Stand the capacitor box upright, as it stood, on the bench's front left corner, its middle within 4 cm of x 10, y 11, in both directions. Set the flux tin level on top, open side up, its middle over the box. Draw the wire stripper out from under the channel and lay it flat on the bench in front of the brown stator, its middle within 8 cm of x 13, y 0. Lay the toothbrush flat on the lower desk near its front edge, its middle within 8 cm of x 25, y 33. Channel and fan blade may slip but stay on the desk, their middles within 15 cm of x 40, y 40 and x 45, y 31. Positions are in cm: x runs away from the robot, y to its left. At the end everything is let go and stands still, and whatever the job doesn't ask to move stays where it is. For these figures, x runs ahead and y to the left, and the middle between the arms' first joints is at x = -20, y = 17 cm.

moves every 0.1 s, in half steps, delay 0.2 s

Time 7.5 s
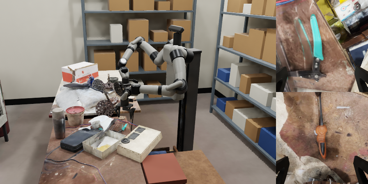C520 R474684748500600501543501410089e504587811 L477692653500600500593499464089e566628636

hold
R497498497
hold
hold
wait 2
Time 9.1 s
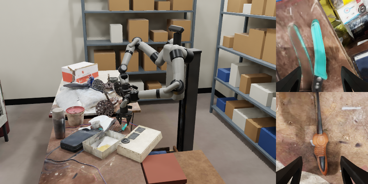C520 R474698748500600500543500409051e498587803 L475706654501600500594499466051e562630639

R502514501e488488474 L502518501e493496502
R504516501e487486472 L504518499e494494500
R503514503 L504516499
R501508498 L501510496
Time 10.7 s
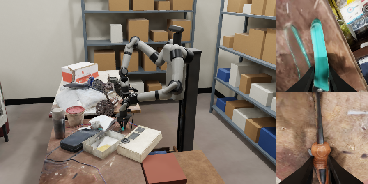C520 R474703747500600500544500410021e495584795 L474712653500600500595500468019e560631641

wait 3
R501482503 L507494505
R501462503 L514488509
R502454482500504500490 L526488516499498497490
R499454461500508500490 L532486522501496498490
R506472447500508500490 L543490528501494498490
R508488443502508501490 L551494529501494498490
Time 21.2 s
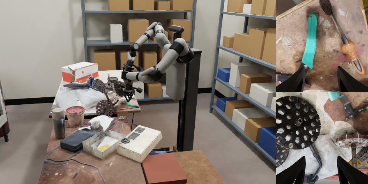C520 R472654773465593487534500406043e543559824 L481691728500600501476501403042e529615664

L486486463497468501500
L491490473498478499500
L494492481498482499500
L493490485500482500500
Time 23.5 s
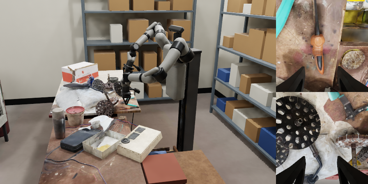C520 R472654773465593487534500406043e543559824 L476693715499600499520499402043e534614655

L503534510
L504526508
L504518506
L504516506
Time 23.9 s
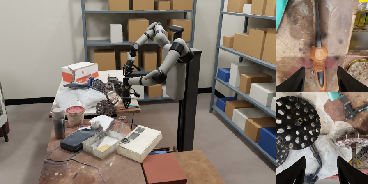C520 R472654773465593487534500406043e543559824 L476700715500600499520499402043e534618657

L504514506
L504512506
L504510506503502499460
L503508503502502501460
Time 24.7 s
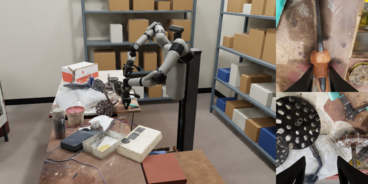C520 R472654773465593487534500406043e543559824 L476702716499600499520499402021e534619658

L504486501
L504468501
L503454499
L496450494
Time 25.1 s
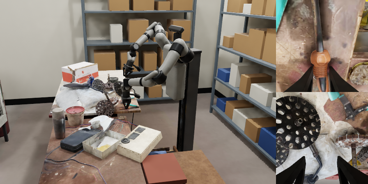C520 R472654773465593487534500406043e543559824 L477702717500600500519500402021e534618658

L495468492
L496486494
L498494495
L497494497
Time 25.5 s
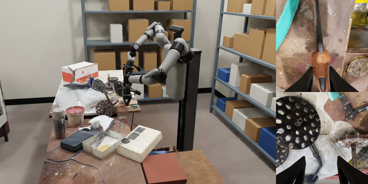C520 R472654773465593487534500406043e543559824 L478695717500600500518500402021e534616656

L497494497
L497494497
L497496497
L496496499
hold
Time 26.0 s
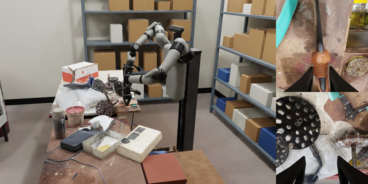C520 R472654773465593487534500406043e543559824 L478695716500600499518499402021e534615656

hold
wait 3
L498500482500492500490
L496502464500484500490
L496504446500478500490
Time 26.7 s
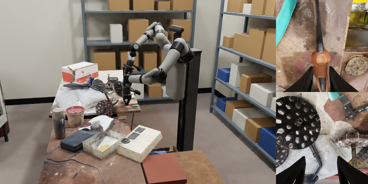C520 R472654773465593487534500406043e543559824 L477695716500600499519499402021e534615655

L496506439501478498490
L496506439501476498490
L494506440502476501490
L495506443502476501490
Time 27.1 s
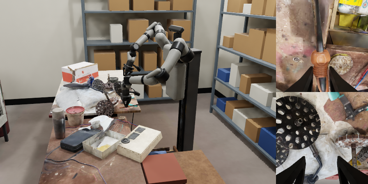C520 R472654773465593487534500406043e543559824 L476695706500600499533498406021e538614650

L496506441502476501490
L495506443502476501490
L497506444503476499490
L497508444503476499490
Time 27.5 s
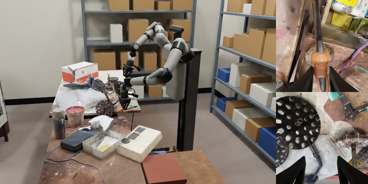C520 R472654773465593487534500406043e543559824 L474695694500600498548498413021e542612645

L498510442502476501490
L498510442502474501490
L498512440503474499490
L498510442503476499490
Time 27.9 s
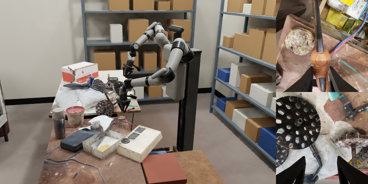C520 R472654773465593487534500406043e543559824 L473695682500600498562499422021e545611642

L498512440503476499490
L498512440502474501490
L498512440502474501490
L498512440502476501490
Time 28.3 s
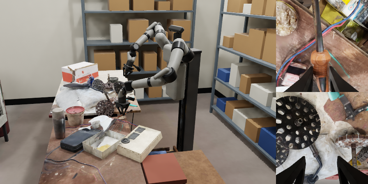C520 R472654773465593487534500406043e543559824 L471695671500600499574499433021e548610639

L496512439501476498490
L498512440501474498490e513512494
L498510442502474501490e513514494
L503522444501478498490
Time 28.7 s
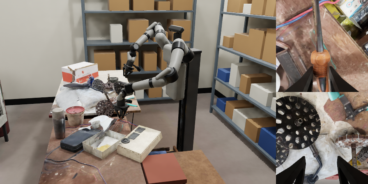C520 R472654773465593487534500406043e543559824 L470696659500600499585500447021e550610638

L504534446501480498490
L502546460501488498490
L498548482
L499542496502500501490
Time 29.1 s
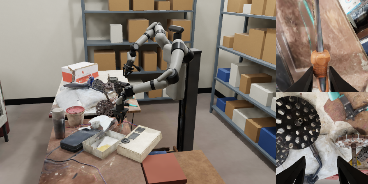C520 R472654773465593487534500406043e543559824 L469699646500600499592499461021e551612637

L498536499
L498532495
L499530496
L502526501
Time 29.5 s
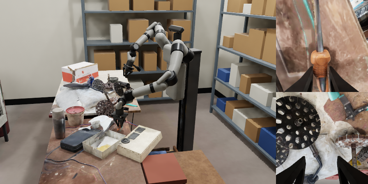C520 R472654773465593487534500406043e543559824 L468705644500600499593499463021e550615639

L501518503
L501516503
L501516503
L501516503
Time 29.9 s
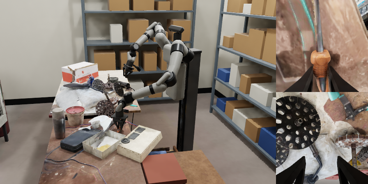C520 R472654773465593487534500406043e543559824 L468709643500600499593499463021e549617641

L503516503
L501516503
L501514503
L503514503
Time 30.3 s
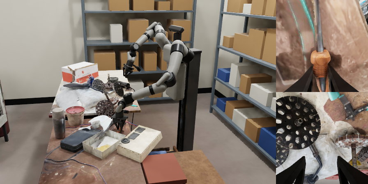C520 R472654773465593487534500406043e543559824 L468710643500600499593500463021e548618641

L502510505500502500524
L503508503500502500524
L501508503500500500521
L502508501
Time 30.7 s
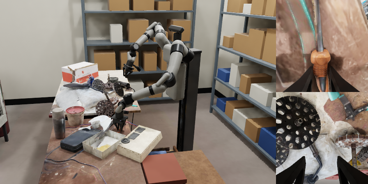C520 R472654773465593487534500406043e543559824 L468711643500600499593500463022e548618642

L502506501
hold
hold
hold
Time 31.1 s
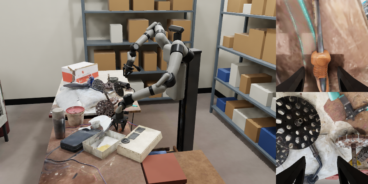C520 R472654773465593487534500406043e543559824 L468712644500600499593500463043e548619642

L500480500
L502458501
L500434506499506502500
L497420508495510502500
L495436519492520505506
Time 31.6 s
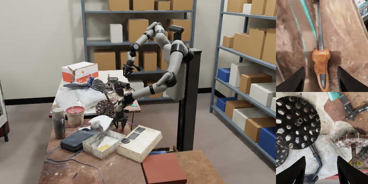C520 R472654773465593487534500406043e543559824 L468708645499600500592501462043e549617640

L495458532488530509506
L497476544488534510508
L495482549489536513505
L493480544487536512507
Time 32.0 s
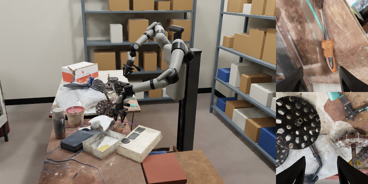C520 R472654773465593487534500406043e543559824 L467697649494600495586502448048e551611637

L491478543487536512505
L492478546487536512507
L491480548489536513505
L492480546489534513507
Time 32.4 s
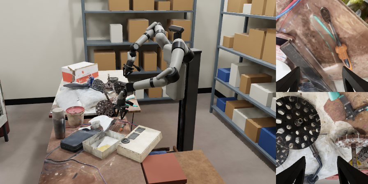C520 R472654773465593487534500406043e543559824 L466694659484598489570504429056e552609637

L491482542490532511505
L495486532493524508500
L493486525494518506505
L495488526494516506505
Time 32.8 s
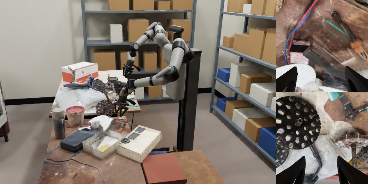C520 R472654773465593487534500406043e543559824 L465692667474596487552503415063e551608637

L495488526496516505500
L498490523496514505500
L496492516496512505500
L499494515499508502500
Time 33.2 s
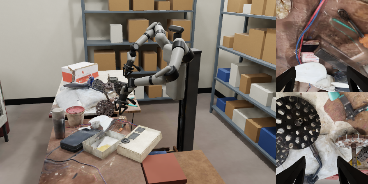C520 R472654773465593487534500406043e543559824 L464690671469594486543501410067e551607638

L498494512497508501500
L497492514497508503500
L498492516497510503500
L499494515499508502500
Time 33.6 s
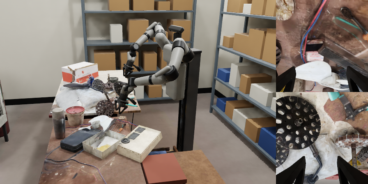C520 R472654773465593487534500406043e543559824 L463690673467593487539500408067e550607638

L499494508
L499494504
L499496504
L499496504
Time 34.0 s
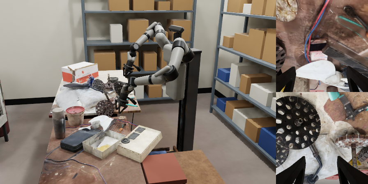C520 R472654773465593487534500406043e543559824 L463689674465593487535500406067e550607638

L499496504
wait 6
L499518502500500500496
L497534501
L497552503500498500489
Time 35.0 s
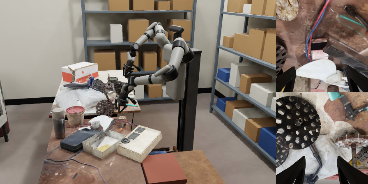C520 R472654773465593487534500406043e543559824 L463689675465593487534500406067e550607638

L500566500499498497492
L499568502501498498494
L497562503
L489544496
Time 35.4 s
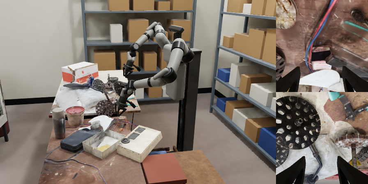C520 R472654773465593487534500406043e543559824 L461698675464592487533499406055e548612641

L478526490
L472510490
L470502489
L476502491
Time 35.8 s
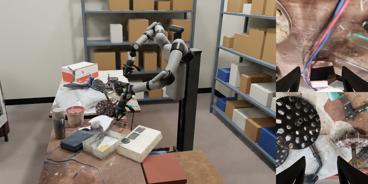C520 R472654773465593487534500406043e543559824 L459705675465593487534499406055e545616644

L477502487
L480500491
L484498490
L484498492
